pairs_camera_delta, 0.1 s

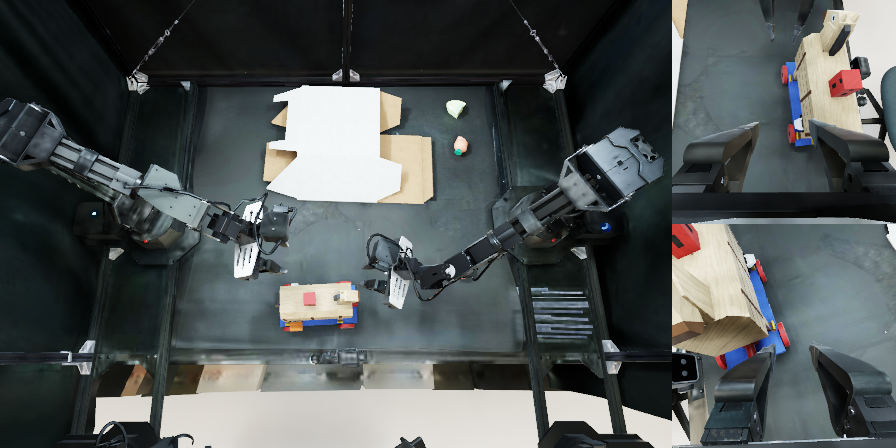R 62 116 946, -76 11 64, 24 -87 44, 32. L -111 67 867, 58 39 71, -6 90 -44, 47. Camera 1022, 0 -30 -95

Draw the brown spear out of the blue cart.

R: position x=+4 y=+24 z=+3 rotation rx=+4.3 ry=-5.1 rz=-5.5 grip=-1 | L: position x=+8 y=+20 z=-15 rotation rx=+6.0 ry=+4.7 rz=-4.4
